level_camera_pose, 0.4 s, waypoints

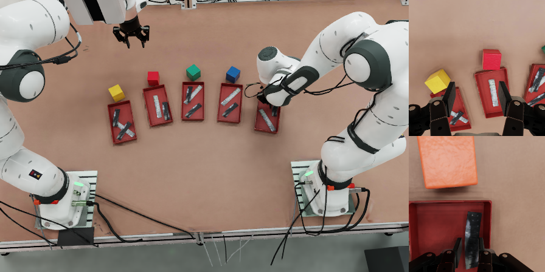R 310 1191 669, 26 96 -5, 94 -27 -19, 27. L -286 987 840, 0 100 -1, 100 1 4, 58. Camera 1214, 0 92 40, 100 0 0
R577798417526596495594473481027 L428747460500600499600501504058

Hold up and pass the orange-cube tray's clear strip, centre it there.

R575784416516599498598484507036 L451753448500600500600500503058
